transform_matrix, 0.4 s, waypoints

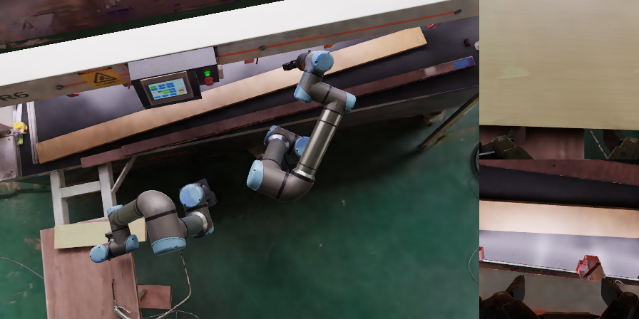R 366 -375 393, 47 -1 -88, 3 100 0, 88. L -93 760 10, 0 0 -100, -28 -96 0, 88. Camera -140 110 1701, 14 -6 -99, -38 -92 0
right matrix: -0.884 0.030 0.466 0.366 0.027 1.000 -0.012 -0.375 -0.466 0.002 -0.885 0.393; gripper: 0.088
left matrix: 0.959 -0.283 0.004 -0.093 -0.283 -0.959 -0.003 0.760 0.005 0.002 -1.000 0.010; gripper: 0.088

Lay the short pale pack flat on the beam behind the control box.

left matrix: 0.959 -0.282 0.004 -0.082 -0.282 -0.959 -0.008 0.757 0.006 0.006 -1.000 0.025
